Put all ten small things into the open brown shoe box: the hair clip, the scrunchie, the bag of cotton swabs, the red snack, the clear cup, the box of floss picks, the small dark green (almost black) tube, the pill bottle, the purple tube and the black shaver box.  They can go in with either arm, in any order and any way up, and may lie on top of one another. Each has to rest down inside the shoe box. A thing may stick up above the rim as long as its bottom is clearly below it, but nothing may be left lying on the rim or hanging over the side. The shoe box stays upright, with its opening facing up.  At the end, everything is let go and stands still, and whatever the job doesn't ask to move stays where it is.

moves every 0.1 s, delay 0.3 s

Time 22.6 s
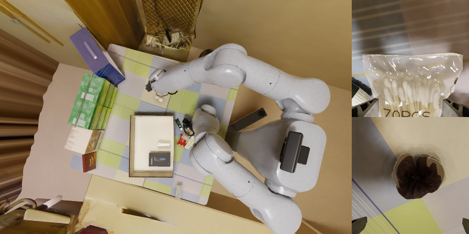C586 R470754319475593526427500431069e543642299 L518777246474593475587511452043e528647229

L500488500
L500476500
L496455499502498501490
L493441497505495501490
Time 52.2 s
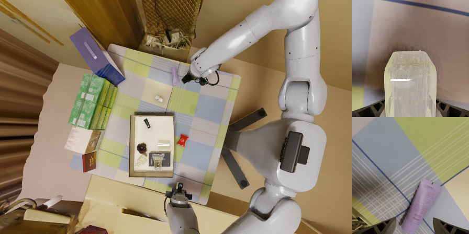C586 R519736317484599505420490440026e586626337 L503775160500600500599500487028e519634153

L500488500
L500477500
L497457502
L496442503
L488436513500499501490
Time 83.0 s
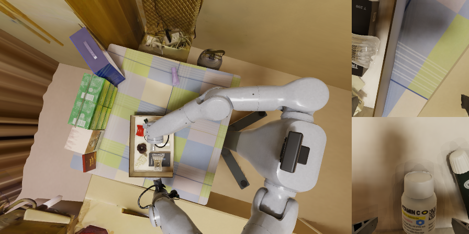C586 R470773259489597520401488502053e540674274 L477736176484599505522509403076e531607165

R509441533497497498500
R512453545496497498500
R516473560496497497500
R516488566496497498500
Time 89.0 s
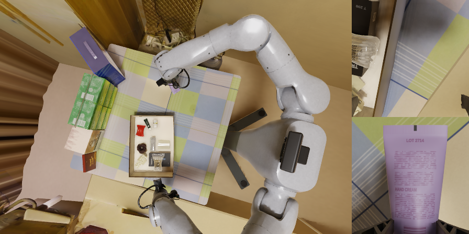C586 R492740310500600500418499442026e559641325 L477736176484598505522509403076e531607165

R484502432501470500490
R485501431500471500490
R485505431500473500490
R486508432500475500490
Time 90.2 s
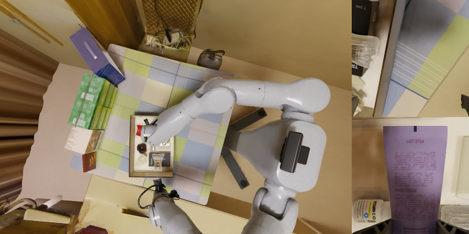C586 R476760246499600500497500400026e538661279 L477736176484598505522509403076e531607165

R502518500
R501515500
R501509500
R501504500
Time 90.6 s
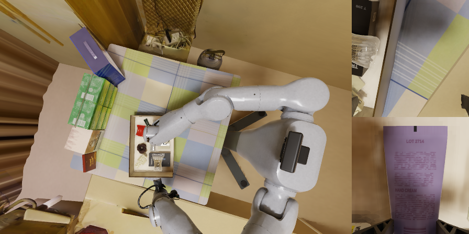C586 R477772245499600500497500400026e539671274 L477736176484598505522509403076e531607165

hold
hold
hold
hold
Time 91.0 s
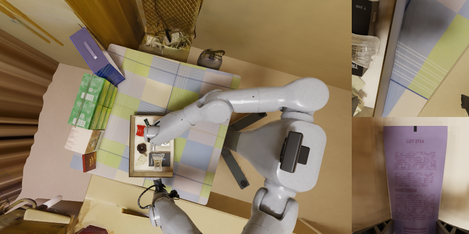C586 R477775245500600500497500400026e540674272 L477736176484598505522509403076e531607165

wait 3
R500500500500500500515
R500499500500500500515
R500499500500500500512
hold
R500487501
R500475501
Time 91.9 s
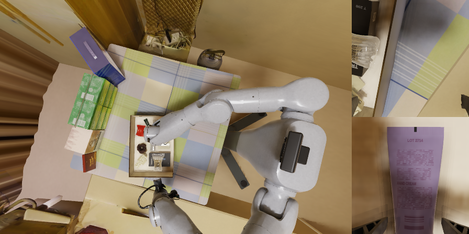C586 R477775245500600500497500400039e540674272 L477736176484598505522509403076e531607165

R498455504500505501500
R499442506500511503500
R504436515500516505500
R510436524501520505500
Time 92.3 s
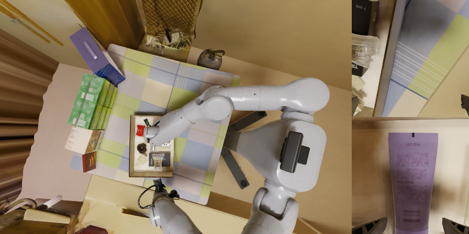C586 R478769245500600500496500400040e539667276 L477736176484598505522509403076e531607165

R520447537501523506500
R526458545500524507500e525461562
R534474554499524506500e532473565
R536485555497524506500
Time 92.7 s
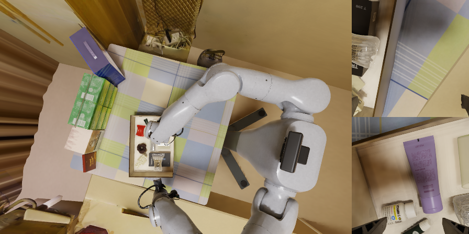C586 R482746251495600502470500405040e540648292 L477736176484598505522509403076e531607165

R538494556498522505500
R538497556498520504500
R536498552498513503500
R533498548499507502500
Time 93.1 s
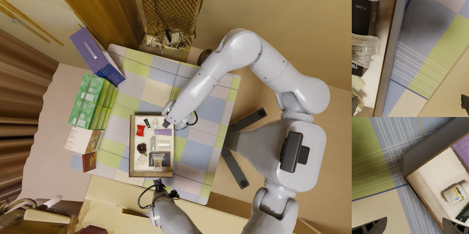C586 R495737271486599504440495420040e552637315 L477736176484598505522509403076e531607165

R525498537499503501500
R519498528
R510498514
R503499504
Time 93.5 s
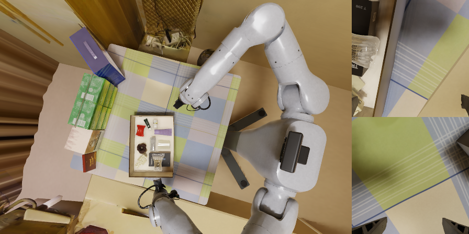C586 R509737290483598506429492430040e568635331 L477736176484598505522509403076e531607165

hold
hold
hold
hold
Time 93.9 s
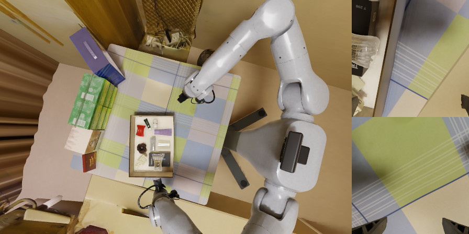C586 R512736296483598505428491431040e575635335 L477736176484598505522509403076e531607165

hold
hold
hold
hold
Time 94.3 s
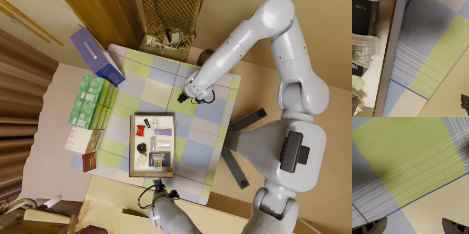C586 R512736296483598505428491431040e575635335 L477736176484598505522509403076e531607165

hold
hold
hold
hold
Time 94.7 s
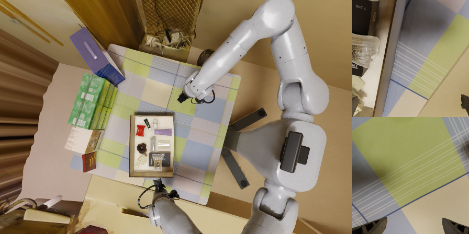C586 R512736296483598505428491431040e575635335 L477736176484598505522509403076e531607165

done
